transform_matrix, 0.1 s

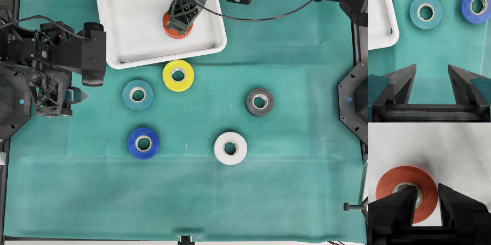R 218 15 26, 10 23 -97, 93 -36 1, 24. L -2 202 178, 0 -24 -97, -100 -3 1, 40. Camera -159 15 769, 14 -1 -99, 0 -100 1
right matrix: 0.345 0.934 0.096 0.218 0.904 -0.358 0.234 0.015 0.253 0.006 -0.967 0.026; gripper: 0.024
left matrix: 0.027 -1.000 -0.001 -0.002 -0.969 -0.026 -0.244 0.202 0.244 0.007 -0.970 0.178; gripper: 0.040

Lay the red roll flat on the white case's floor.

right matrix: 0.351 0.931 0.097 0.219 0.901 -0.365 0.236 0.015 0.255 0.005 -0.967 0.021; gripper: 0.011
left matrix: 0.027 -1.000 -0.001 -0.002 -0.969 -0.026 -0.245 0.202 0.244 0.008 -0.970 0.178
